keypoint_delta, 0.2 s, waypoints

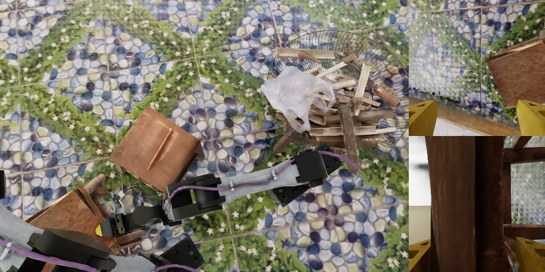R -325 1093 8, -96 16 -24, 14 98 12, 58. L -499 713 92, -40 92 6, 91 38 17, 64. Camera 1348, 0 96 28, 100 0 0

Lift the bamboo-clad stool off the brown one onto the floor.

R502505501506549502498469494 L523504485531493544529525492
